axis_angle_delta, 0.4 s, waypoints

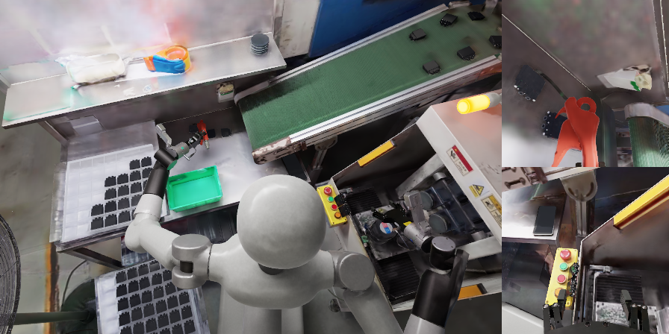R 252 -433 243, 76 29 -58, 37 -93 2, 69. L 633 326 111, 79 -44 -42, 22 -44 87, 21. Camera -117 42 1224, 47 3 -88, 5 -100 -1

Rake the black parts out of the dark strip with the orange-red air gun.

left position: -0.8 0.0 -0.2; rotation: 0.62 0.56 0.55 0.3; gripper: 0.0
